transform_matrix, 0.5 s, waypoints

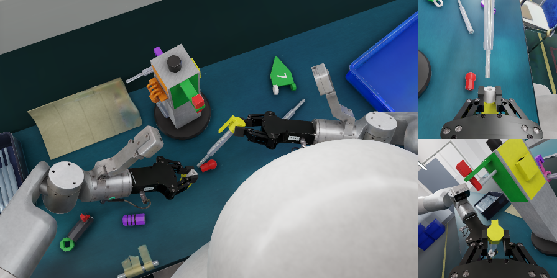R 306 -72 173, 44 90 4, 72 -33 -61, 21. L 275 52 83, -13 -86 -49, -95 -3 31, 15. Camera 86 84 1034, 25 -10 -96, -37 -93 0
right matrix: 0.534 0.721 0.441 0.306 -0.300 -0.326 0.897 -0.072 0.790 -0.611 0.042 0.173; gripper: 0.021
left matrix: 0.288 -0.949 -0.131 0.275 -0.508 -0.035 -0.861 0.052 0.812 0.314 -0.492 0.083; gripper: 0.015

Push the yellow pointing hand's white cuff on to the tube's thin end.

right matrix: 0.534 0.722 0.441 0.306 -0.301 -0.325 0.897 -0.072 0.790 -0.611 0.043 0.173; gripper: 0.000
left matrix: 0.283 -0.951 -0.128 0.281 -0.506 -0.035 -0.862 0.045 0.815 0.308 -0.491 0.089; gripper: 0.000
